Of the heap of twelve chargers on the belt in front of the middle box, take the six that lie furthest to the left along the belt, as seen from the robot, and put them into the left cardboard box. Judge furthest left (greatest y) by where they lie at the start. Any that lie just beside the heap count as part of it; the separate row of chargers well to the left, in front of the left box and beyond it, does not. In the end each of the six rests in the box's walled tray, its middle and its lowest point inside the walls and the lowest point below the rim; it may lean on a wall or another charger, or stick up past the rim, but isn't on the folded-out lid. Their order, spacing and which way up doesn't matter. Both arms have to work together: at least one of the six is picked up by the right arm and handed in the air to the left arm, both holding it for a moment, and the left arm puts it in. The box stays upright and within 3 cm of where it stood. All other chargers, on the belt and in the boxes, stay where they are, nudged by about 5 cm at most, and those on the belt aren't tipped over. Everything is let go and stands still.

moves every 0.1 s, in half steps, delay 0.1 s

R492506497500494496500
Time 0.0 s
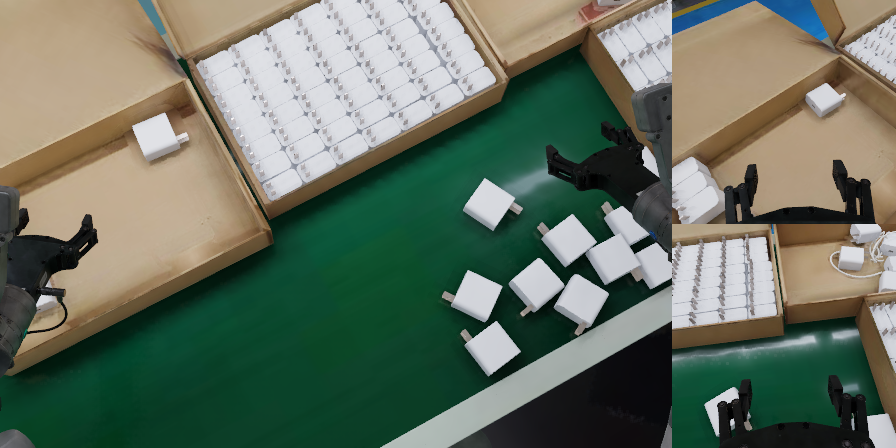C572 R577738351465557574591502541071e593732229 L418739326507558581600501491071e444734208

R483510492499486492500
R479516490498472484500
R481518490498460478500
R483518490497454474500
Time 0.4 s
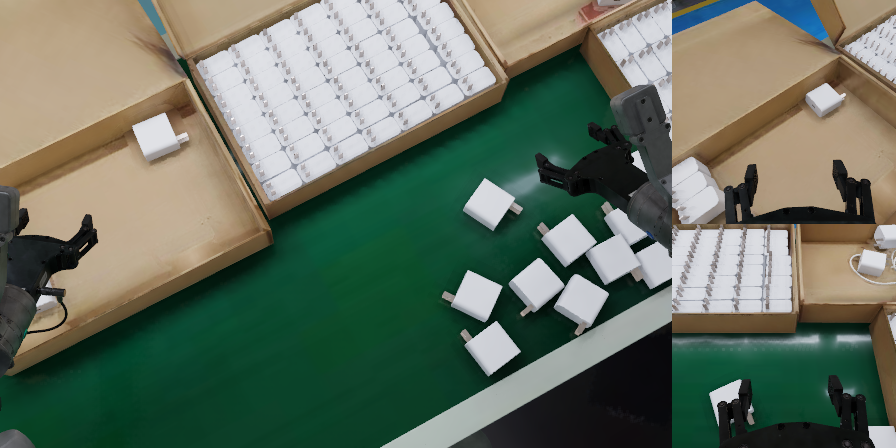C572 R573740350459560569584495555071e600730230 L418739326507558581600501491071e444734208

R483516490497452472500
R483514492497450470500
R485514492497450470500
R485512494497450470500e570428560
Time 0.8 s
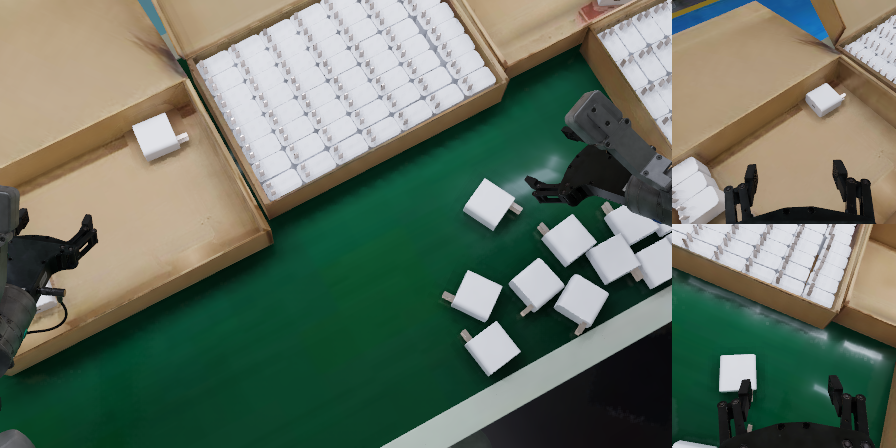C572 R569744347450570550556482581071e616720238 L418739326507558581600501491071e444734208

R485512494497450470500e563422563
R489514493498450468500
R485512492499450470500
R483510494499450472500e513446568
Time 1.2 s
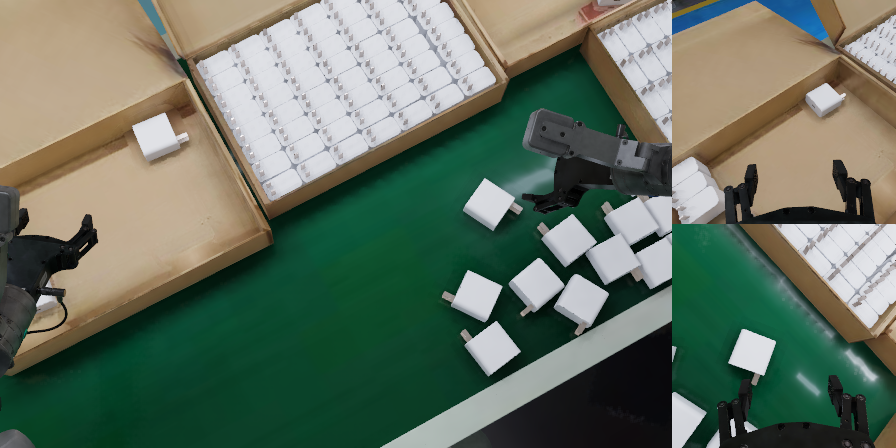C572 R565747345452582530518476595071e626707251 L418739326507558581600501491071e444734208

R482508496499450472500e505446569
R488508497499450470500
R484508496499450472500
R482508498499450472500e494418574
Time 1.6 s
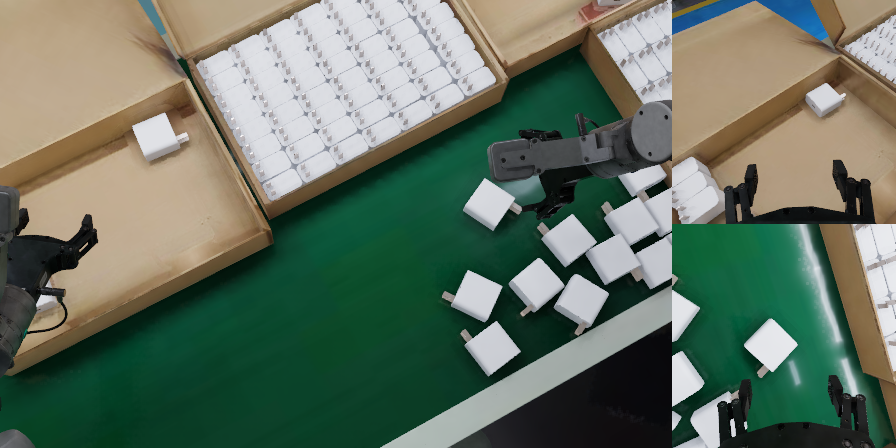C572 R561750342462592512476477594071e626697265 L418739326507558581600501491071e444734208

R488506497499450470500e488410575
R490504501500450468500
R486506500499450470500
R482506498501454474500
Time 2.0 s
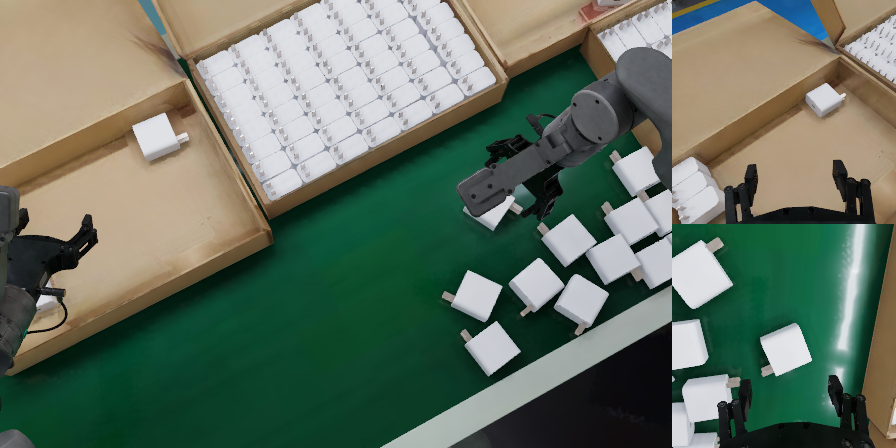C572 R558753340480598499439488579071e622682279 L418739326507558581600501491071e444734208

R484506498501458476500
R482508496500472482500e464456538
R482508496499484488500
R492504499501492494500
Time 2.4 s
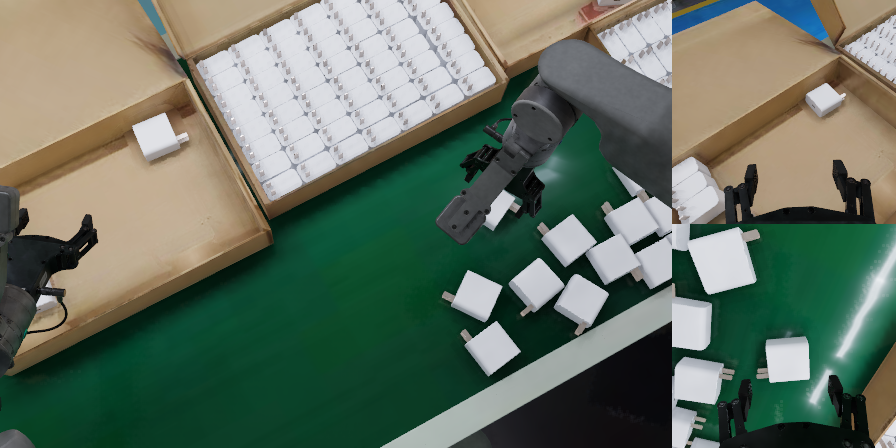C572 R554755339495600495421499561071e615673288 L418739326507558581600501491071e444734208

hold
hold
hold
R508524505
R513548511
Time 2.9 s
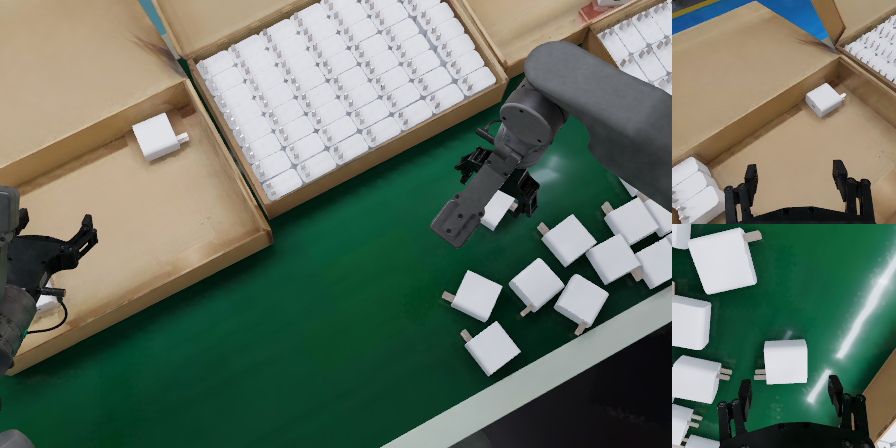C572 R553756340497600496419500559071e613672289 L418739326507558581600501491071e444734208

R510570505
R502578498e481510510
R501562494e483500510
R504540498
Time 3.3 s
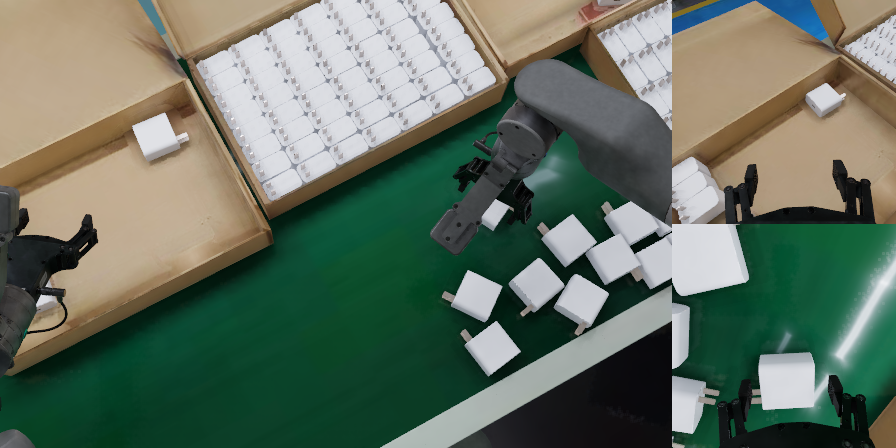C572 R555769340497600496419500559071e611675290 L418739326507558581600501491071e444734208

R500516502
R500508498
hold
hold
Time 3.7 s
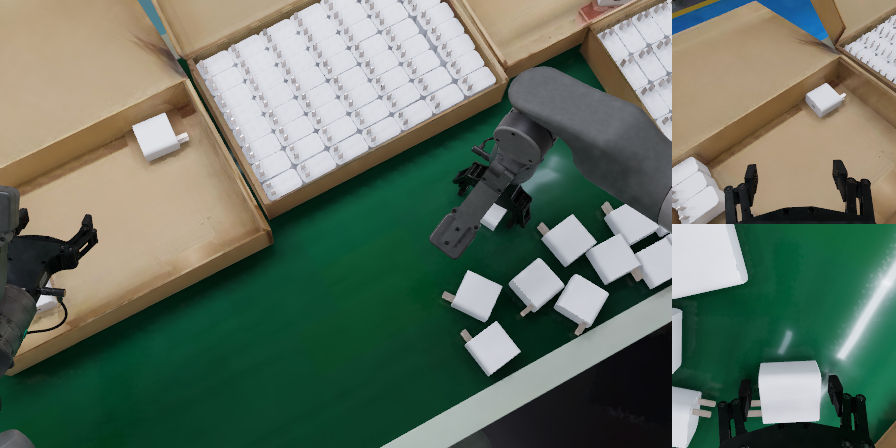C572 R555772341497600496419500559071e609675291 L418739326507558581600501491071e444734208

R500502498500502500460
R500502498500502500460
R498502498500500500460
R500500500500500500460
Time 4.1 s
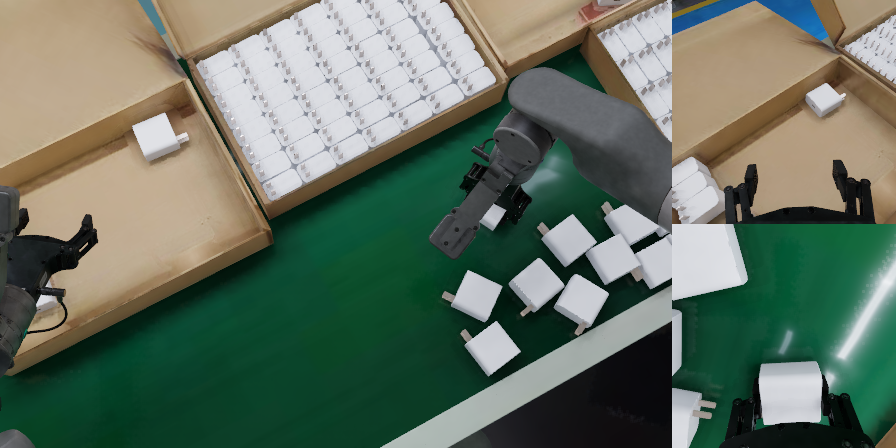C572 R555772341497600496419500559048e609675291 L418739326507558581600501491071e444734208

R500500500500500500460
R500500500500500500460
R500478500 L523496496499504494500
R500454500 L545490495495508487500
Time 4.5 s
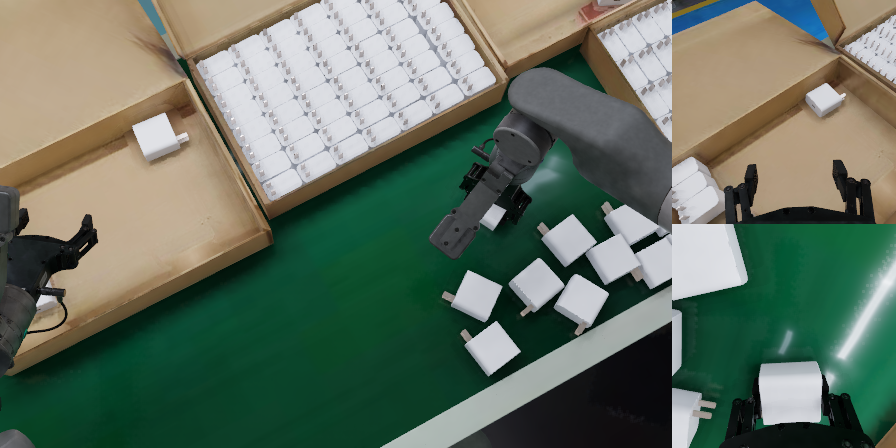C572 R555772340497600495419501559049e610675291 L419739326508558581600500490071e444734208

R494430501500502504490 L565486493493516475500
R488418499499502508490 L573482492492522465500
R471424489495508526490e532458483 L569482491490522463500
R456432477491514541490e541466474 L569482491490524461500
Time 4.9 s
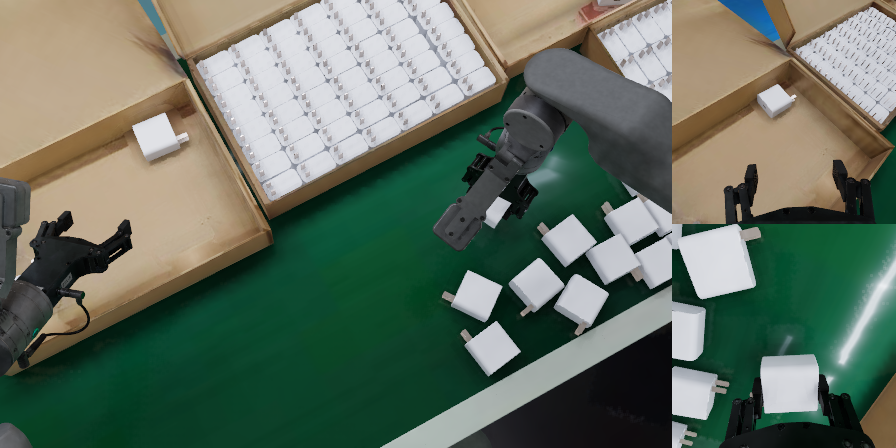C572 R552759338491599493420497560042e613671289 L433736324530558575595478479071e441733210

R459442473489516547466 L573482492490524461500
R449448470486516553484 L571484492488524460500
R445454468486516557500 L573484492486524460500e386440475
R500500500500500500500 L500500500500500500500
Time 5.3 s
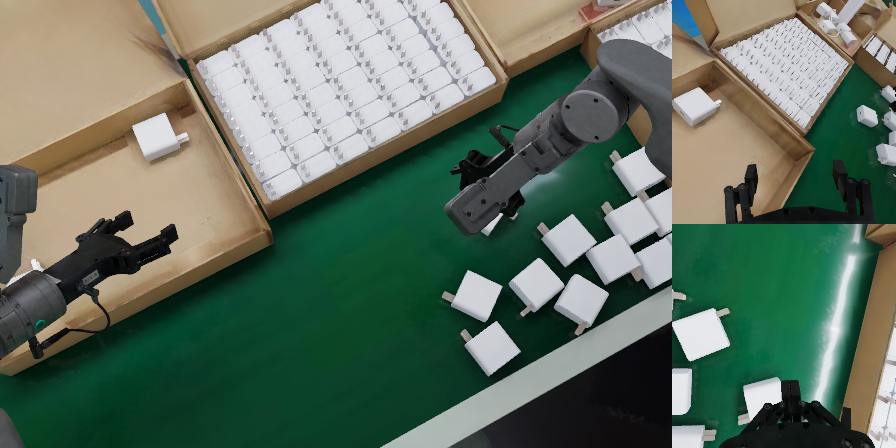C572 R541747332454588487433475570000e621668283 L449732323560548564579450463071e435731212

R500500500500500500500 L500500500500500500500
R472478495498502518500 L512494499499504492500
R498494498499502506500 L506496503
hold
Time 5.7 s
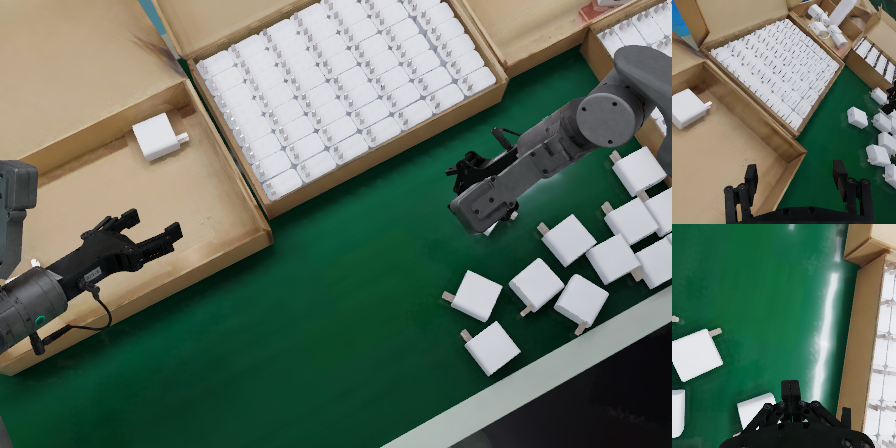C572 R539746331449585487435472571000e623669281 L450731323562547563577449463071e431728211

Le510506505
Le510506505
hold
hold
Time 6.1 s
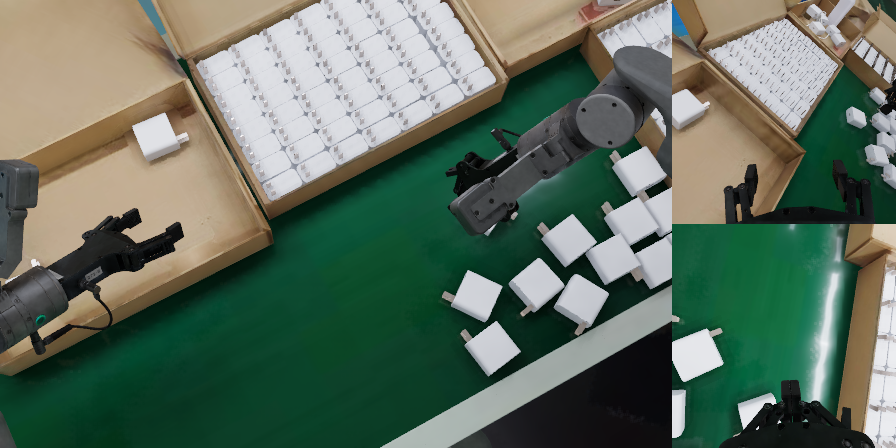C572 R539746331449585487435472571000e623669281 L450731323562546563577448462071e432729211

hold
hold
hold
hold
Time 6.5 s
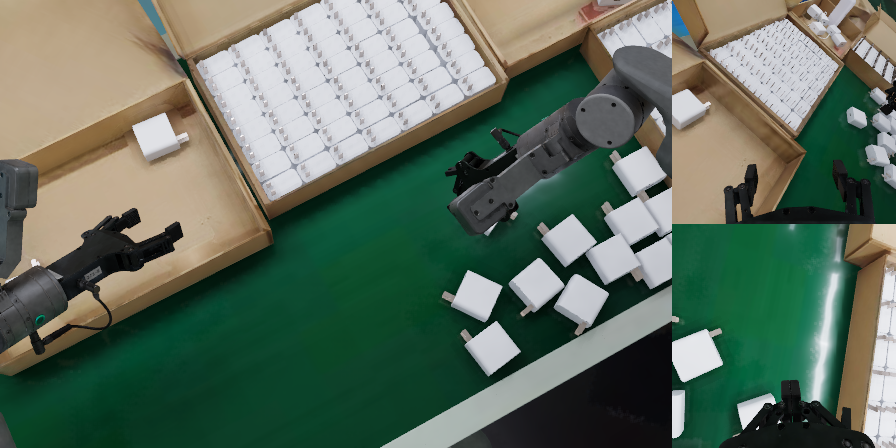C572 R539746331449585487435472571000e623669281 L450731323562547563577448462071e432729211

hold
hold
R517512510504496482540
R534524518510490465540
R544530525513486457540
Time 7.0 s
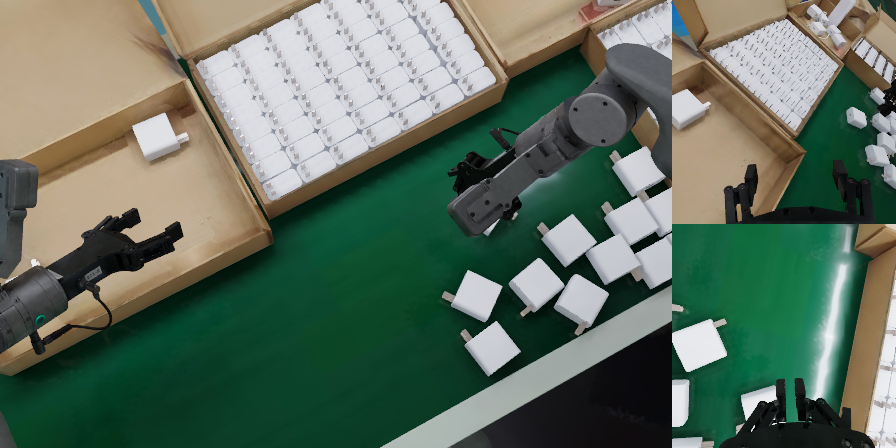C572 R542748332458590488431477569018e622669283 L450731323562546563577448462071e432729212

R551536530513486451540
R545534527511488455530
R538528522510488461517e454472533
R523516513506494479505e472476519
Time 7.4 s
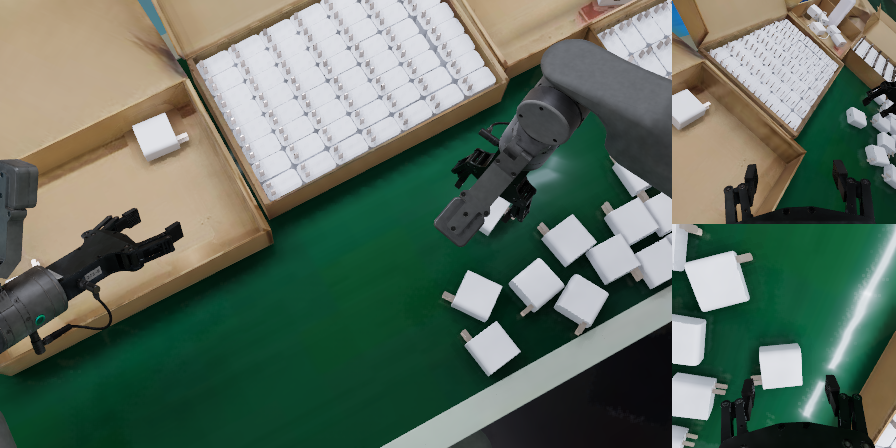C572 R551755338490599494420496560068e614666289 L450731323562546563577448462071e432729212

R509502507503498492500
R504498504
hold
hold
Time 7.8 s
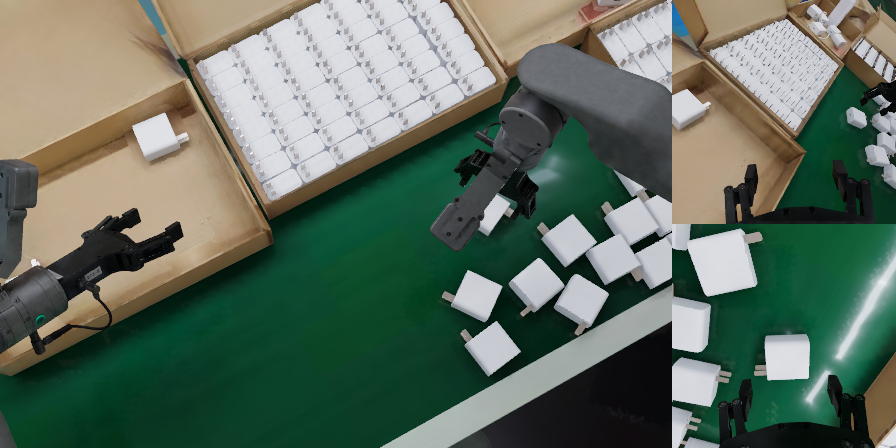C572 R553756339497600496419500558070e611664291 L450731323562546563577448462071e432729212

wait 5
R498524498
R496548498500504500500
R497568494
R498572496
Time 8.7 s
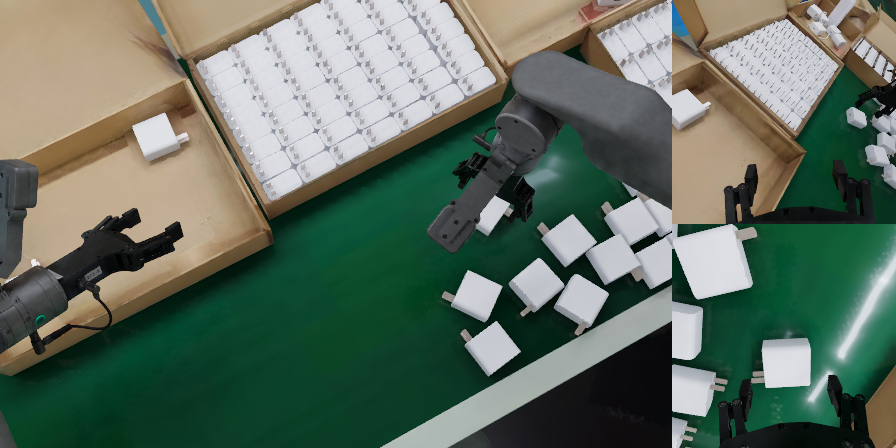C572 R553762339497600496420500560070e610665292 L450731323562546563577448462071e432729212

R501558494e481512510
R501540494e485502508
R502518500
R500504502
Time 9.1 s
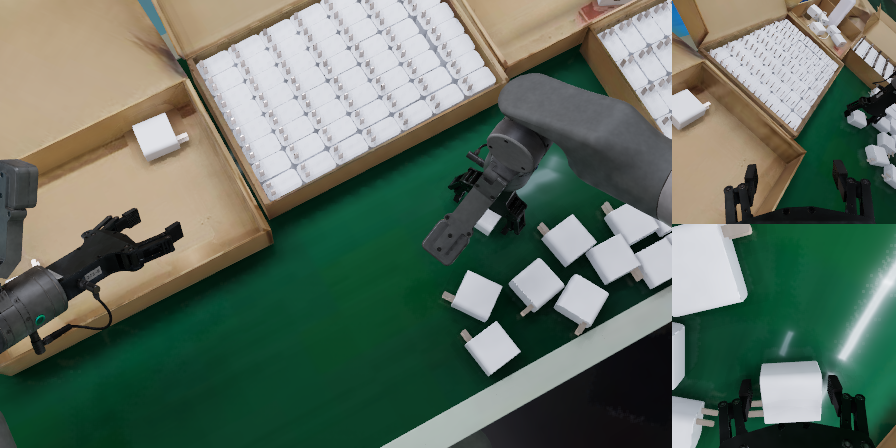C572 R553772339497600496420500560070e607668293 L450731323562546563577448462071e432729212

R498502500
hold
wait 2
R498502498500500502460
R498500498500500500460
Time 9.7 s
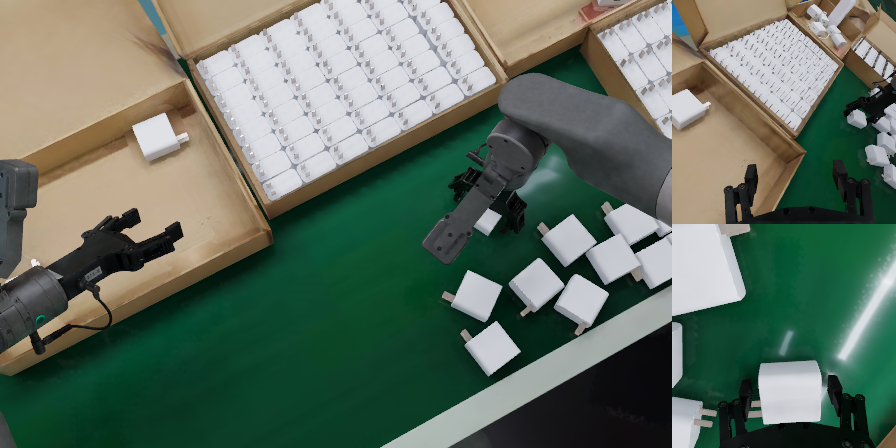C572 R553772339497600496420500560064e607668293 L450731323562546563577448462071e432729212

R500500498498500500460
R500500498498500500460
R500500500500500500460
R500500500500500500460
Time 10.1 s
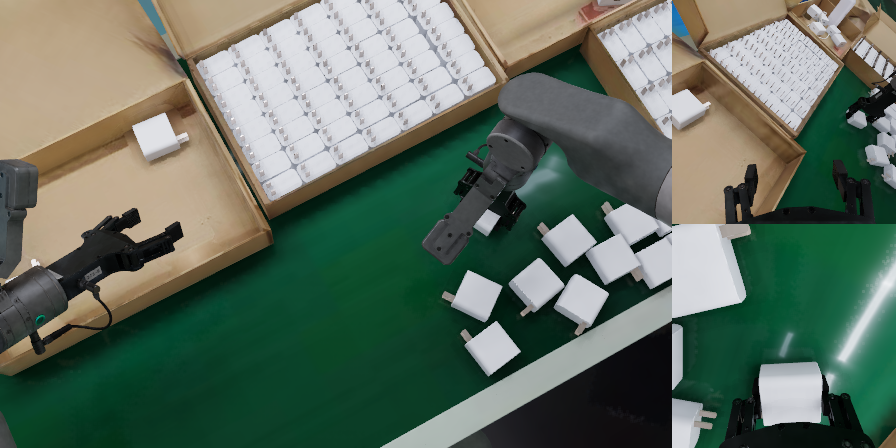C572 R553773339497600495420500560049e607668293 L450731323562546563577448462071e432729211

R500476500 L516498498498502496500
R500454500 L533494496499504494500
R494430503502500504490 L539498490493510489500
R488422499501502508490 L543496489492514481500
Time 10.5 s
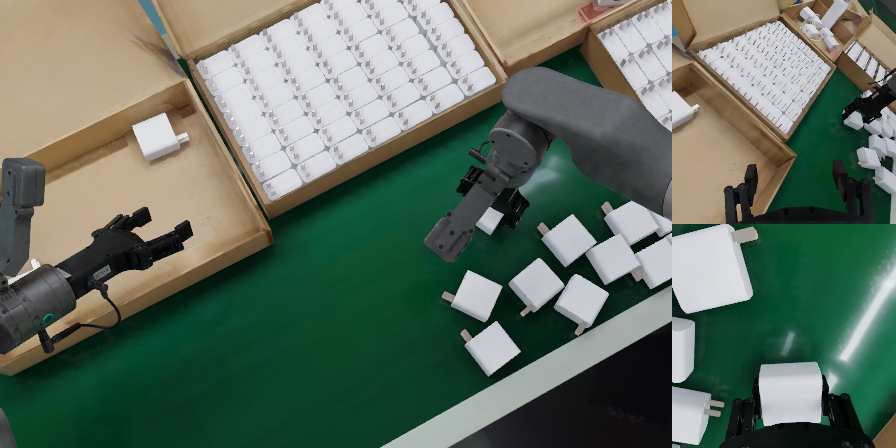C572 R553767338497600495420501560049e609666292 L455730322566544561573444461071e430728211

R473426489495508526490 L537500492492514481500
R458434479489512541490e543482471 L543494493492516477500
R452442477488514551490e548494463 L541496492490516477500
R450446474488516553490 L541496494490514477500
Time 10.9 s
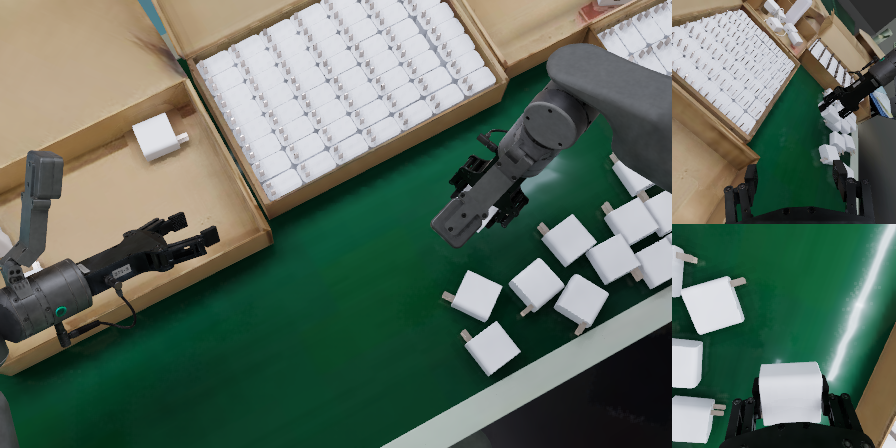C572 R546753334474596490425487565049e616662287 L464728320579535551558431457071e426726212

R449452470486518555490 L541496494492514479500
R445456466486516557490 L541494492492516477500e482488516
R445458466484516557490 L543494495490516477500e478484518
R445460466484518557490 L539500494490514481500
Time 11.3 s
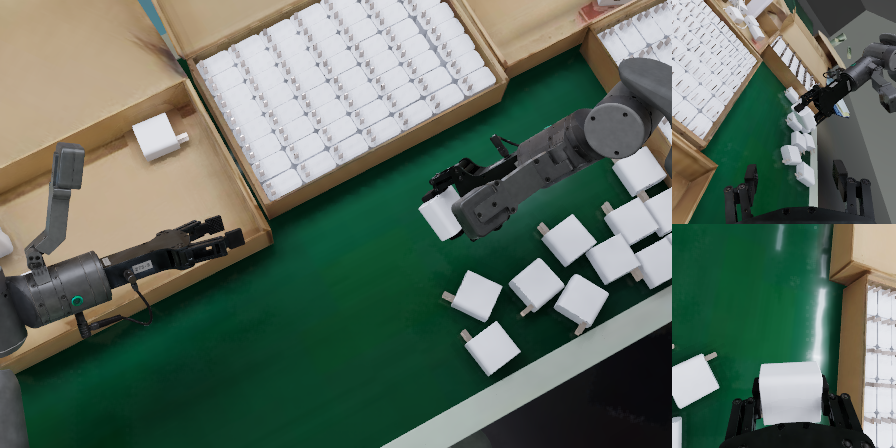C572 R534742327436576486444467576049e625665280 L473726319589522540540419456071e424724216

R443462468484518555490 L541496494492516479500
R443464466484516555490 L543494495493516475500
R441464467484516557490e506548481 L543496497492514477500e489488525
R441466469484516555490e500554486 L545496495490514477500e485486527
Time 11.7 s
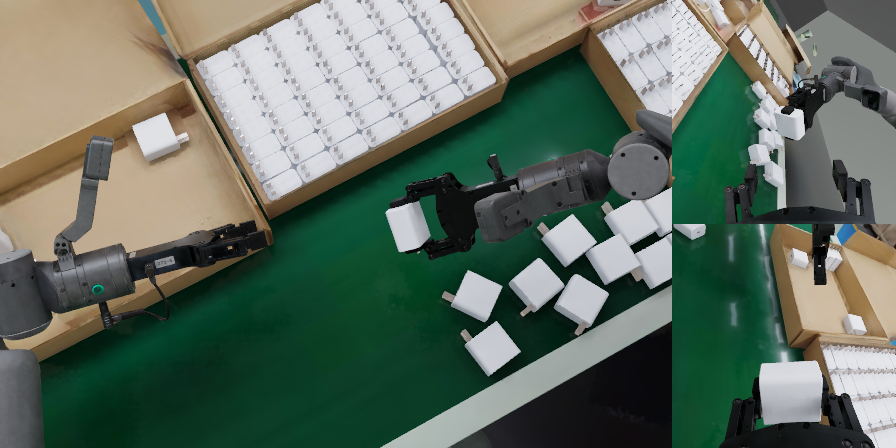C572 R521733321410541489470457585049e629672275 L482725318596508528520412458071e423723221

R437468471484516555490 L541502494490516481500
R435466471482514554490 L543500495492516479500
R440470477485510541490 L542498499496510485500
R445476486491506525490 L542500499497506492500e501498512
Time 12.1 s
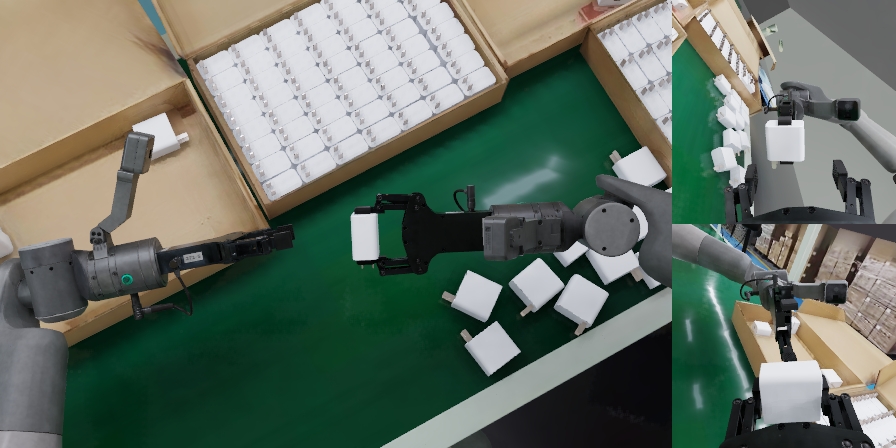C572 R508726316400503498497461592049e627682274 L490724317598494518502408462071e423722226

R469482493497502512490 L524500499e491492505
R490492495 L506506497
R500496502
R500496502
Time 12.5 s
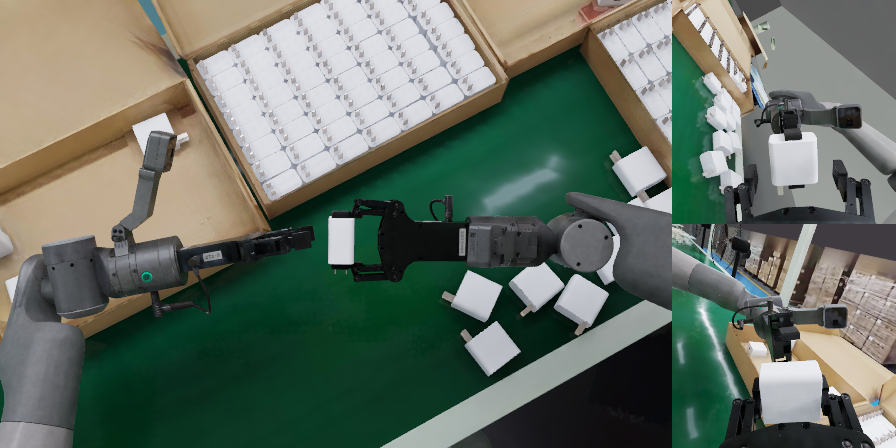C572 R503724315400496500501463593049e624685275 L495724316598492516498407462071e423722228

R500496502
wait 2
L516500498
L533500496
L543498495
L543498497e500500500
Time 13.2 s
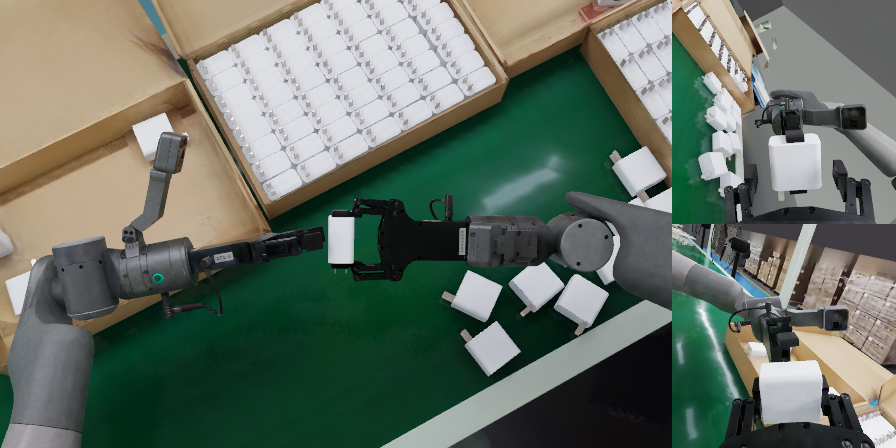C572 R503723315400496500501463593049e624685275 L499724316598493516499407463071e424723227

L534498498e490492503
L525504497
L512500499
L506496501
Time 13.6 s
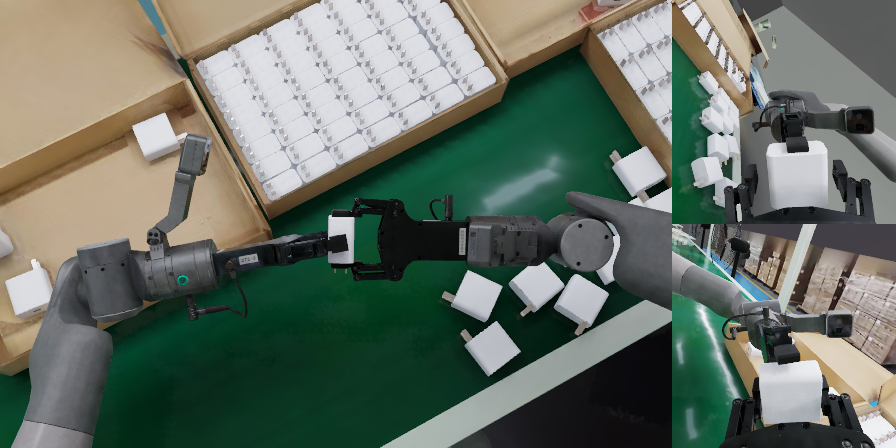C572 R503723315400495500501463593049e624685275 L505724316598492516499407463071e424723228

L502498500
hold
L502498500500500500460
L502498500500500500460
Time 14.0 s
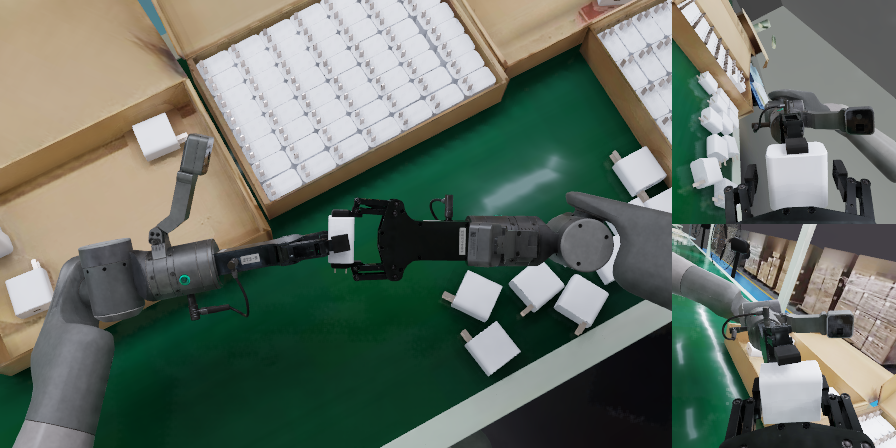C572 R503723315400495500501463593049e624685275 L505724316598492516499407463065e425723228

L500498500500500500460
L500500500500500500460
L500500500500500500460
L500500500500500500460
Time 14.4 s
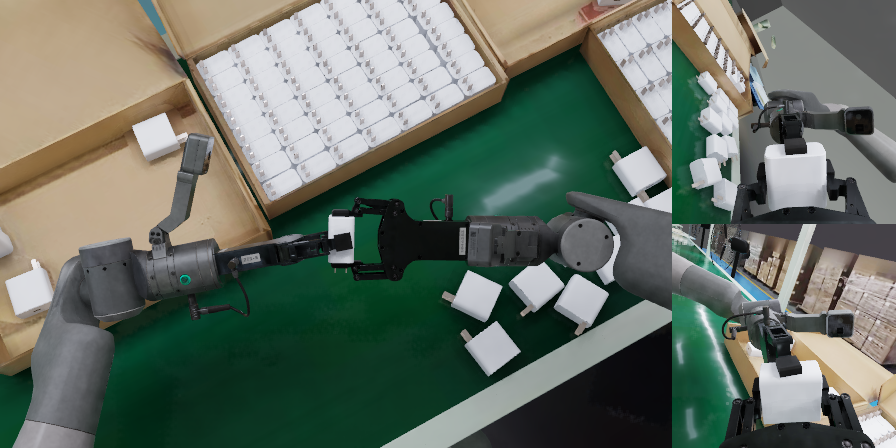C572 R503723315400495500501463593049e624685275 L505724316598492516499407463050e425723228

hold
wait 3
R500500500500500500523
R502500500500500500523
R520502500502500500520 L478500500
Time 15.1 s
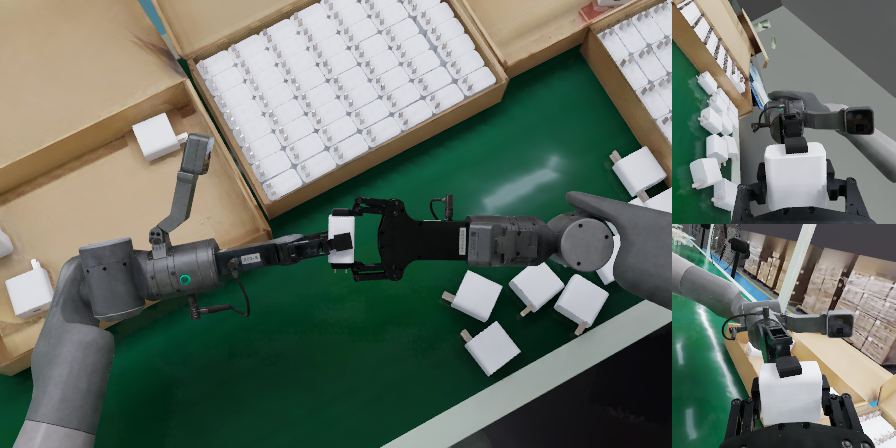C572 R503723315400495500502463593058e625685275 L505724316598492516499407463050e424722228

R540504498502500498505 L458500501502500502490e459468504
R555512498506494483500 L443506508506504517490e442446520
R557516496509490469500 L436508511511510531490
R558514500515488459500 L436504519516514542490
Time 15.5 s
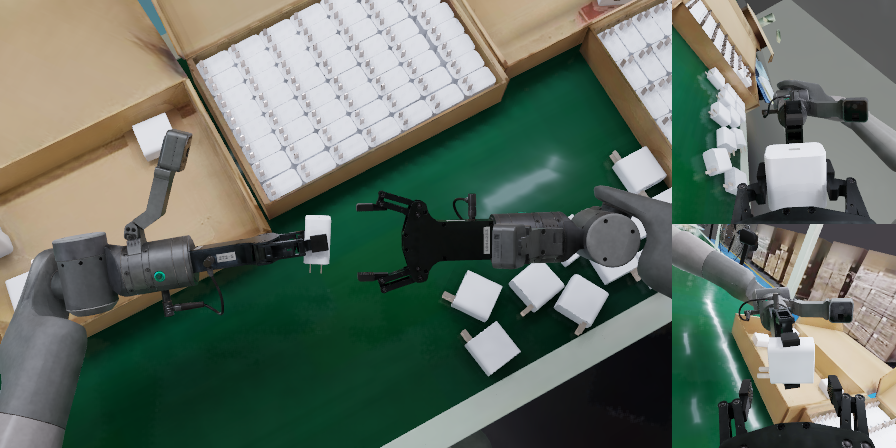C572 R511724314400503496495460592070e628681272 L497725316599499513505408460050e417716231

R557520496517482452500 L437506523519516548490
R557520498520482450500 L438506529521516551490
R554520500522482450500 L440508534519516550490e466412555
R553522498522482450500 L444510536519518548490e476410556
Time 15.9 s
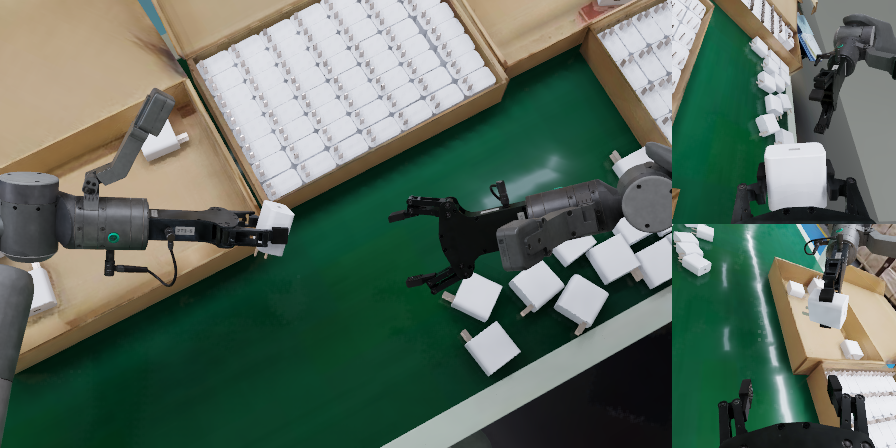C572 R523729313409539487469456584070e633672269 L484728320595532503529420447050e410702240

R551524497520482450500e504488496 L442516538521518551490
R549526497520482450500e500494502 L449518539521516551490
R547530497520482450500 L455520539521518551490
R543534495520480450500 L459526540519518550490e509434545
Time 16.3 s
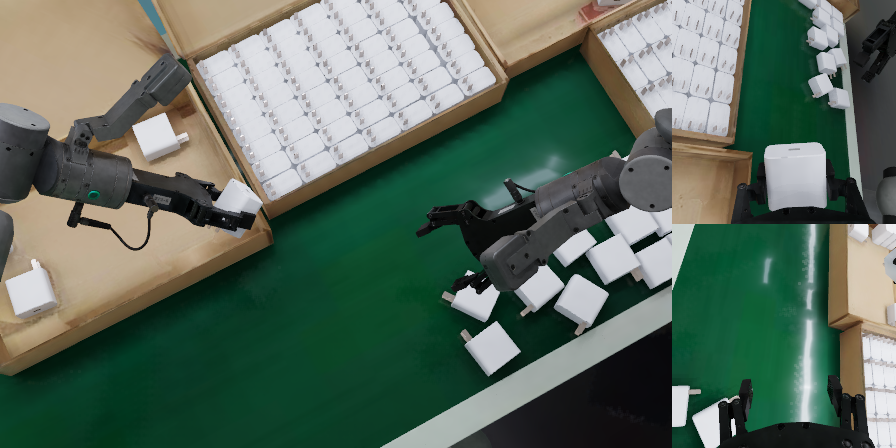C572 R534736312433572484442462572070e634669268 L473733328576565499547444432050e407687251

R541534494520480450500 L461530540519518548490e512438542
R539538492518480450500 L464538536521518551490
R537540492518480450500 L470544533519518550490
R533544492517480452500 L479550524517518548490
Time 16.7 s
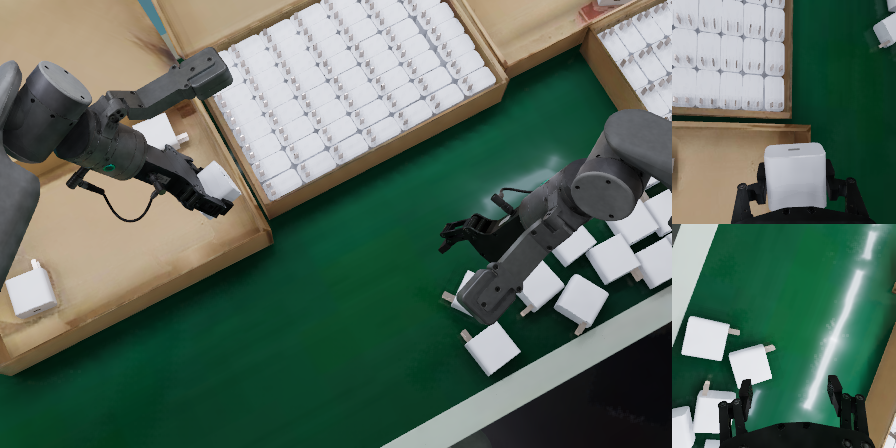C572 R544744312467594489421479557070e630667274 L465741336547588502553474419050e410678259

R529548491515482453500 L484554520517518546490
R521550492510486465500 L493554511512512534490e516492518
R513550491506490479500e468488533 L499552506508508521490e513500513
R509532493503496490500e482484518 L496530500503504510490
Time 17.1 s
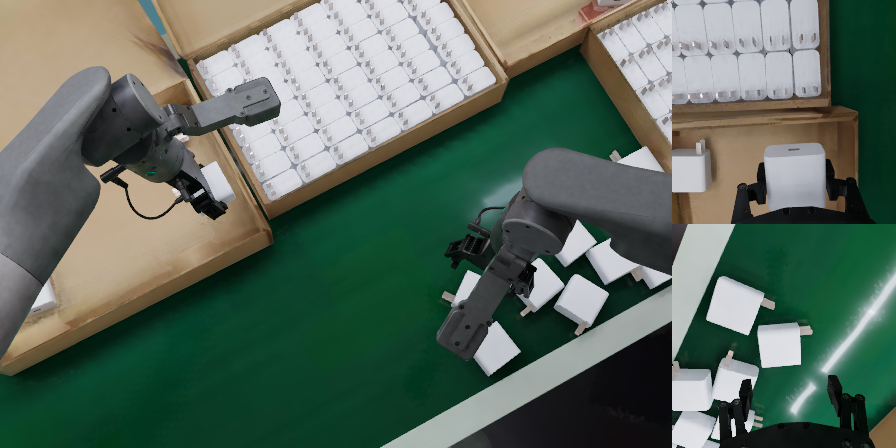C572 R549754311496600497412498547070e623666281 L462752340520597509549498413050e414676263

R506510501 L500510498
hold
hold
hold
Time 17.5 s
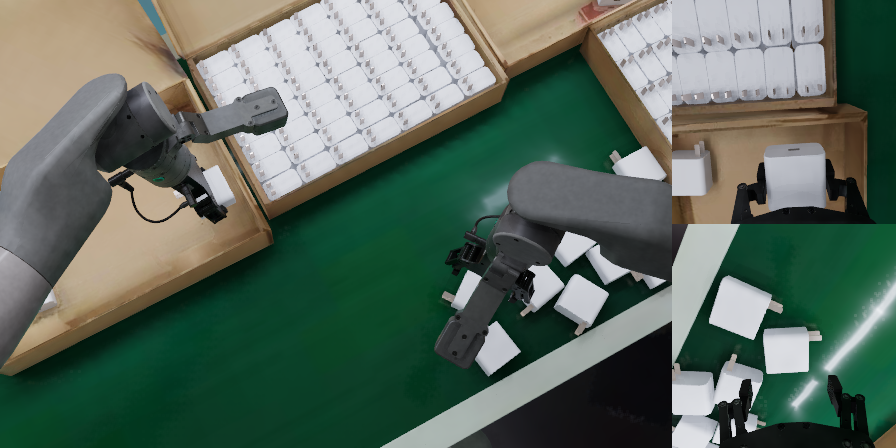C572 R550756310498600498411500545070e621665283 L462755340518598509548500412050e415677264

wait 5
R500524500 L500526500
R500548500 L500550500
R503564494 L504568496
R503570494e478514518 L504572496
R503556494e480506516 L502556496
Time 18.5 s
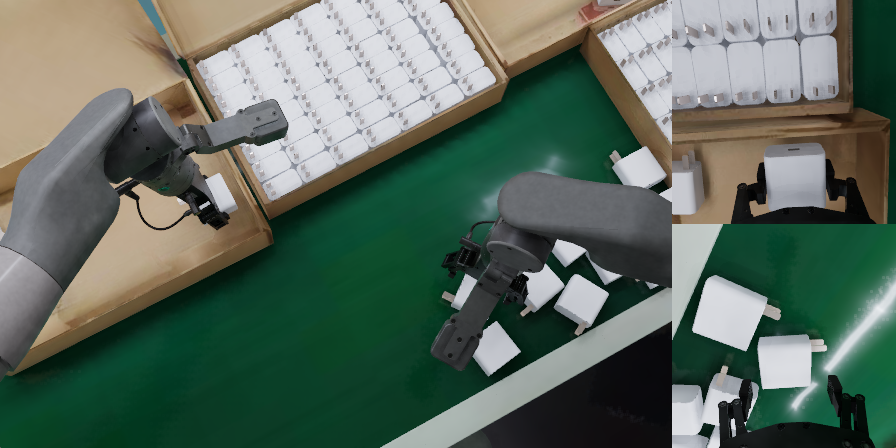C572 R549766311498600499411499545070e620667285 L461765340518598510548500412050e416681264

R505538494 L502538498
R500518498 L502518500
R500506496 L502506498
hold
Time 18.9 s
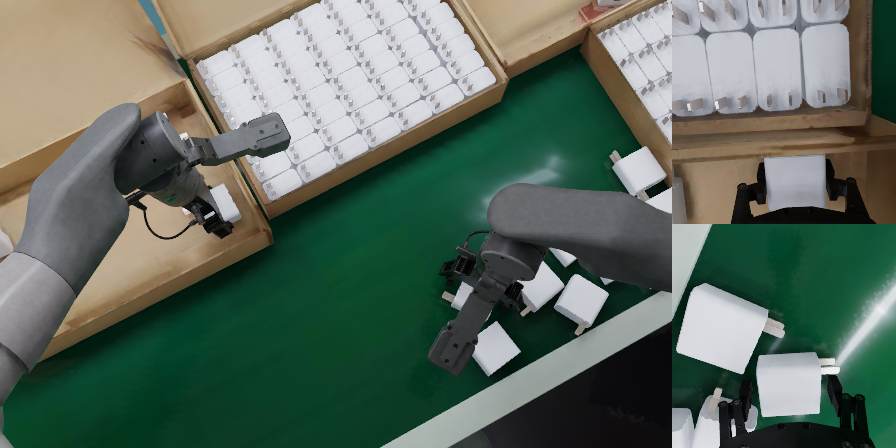C572 R550772311499600498411500545070e617668287 L462772340518598509548500412050e418684265

hold
R500502498498500500460 L500500500500500500521
R500502498498500500460 L500500500500500500521
R500500498500500500460 L502500500500500500518
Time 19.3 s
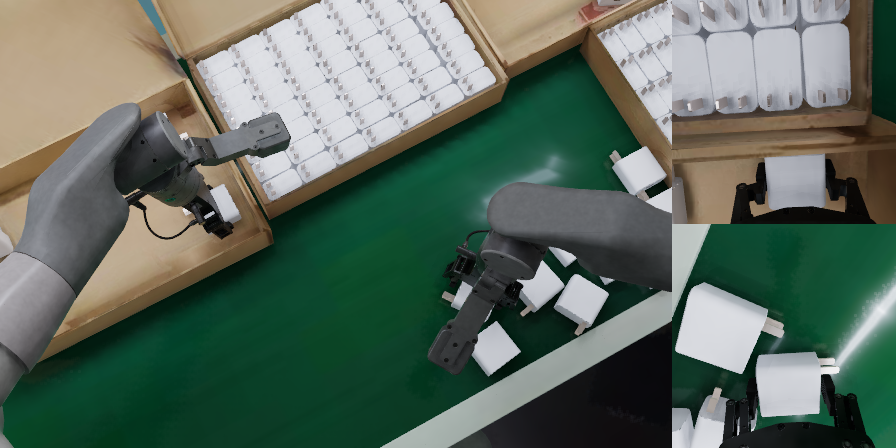C572 R550773311499600498411500546054e617668287 L462772340518598509548500412059e418684265

R500500498500500500460
R500500498500500500460
R502500498500500500460
hold
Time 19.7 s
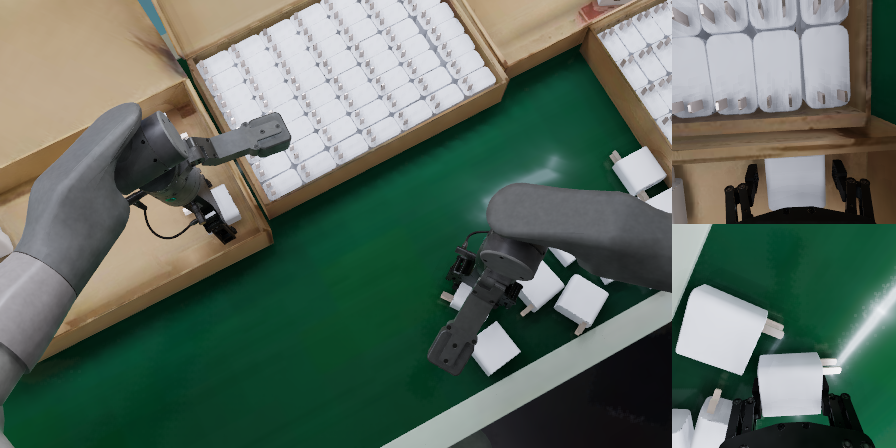C572 R550773311499600498411500546049e617668287 L462772340518598509548500412070e418684265

R500480500 L500478500
R500460500 L500456500
R497442506 L498438502500500496500
R495436506 L500432502499498494500
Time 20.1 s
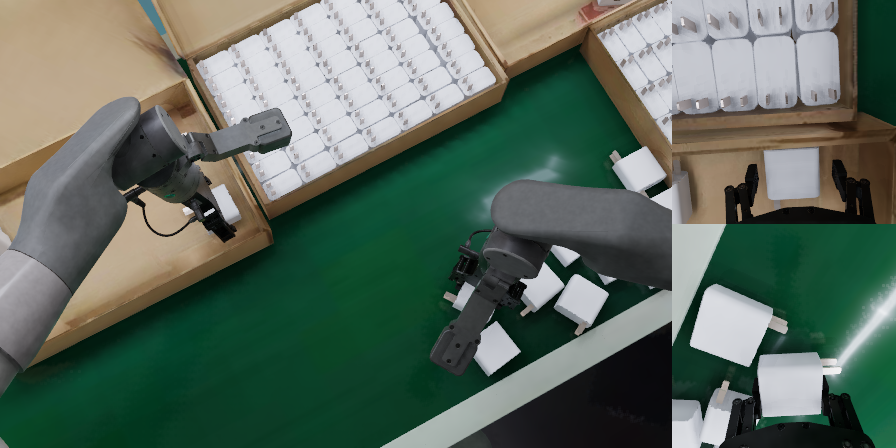C572 R550768310499600497411501546049e619666285 L462766339518598509548499412070e417682264

R481436506496506516490 L504430496492492479500
R471440507491512529490e529474475 L511430491488488462500
R464446514487516541490e534484465 L509436489485482454500
R462450516487520547490 L516440484481480450500
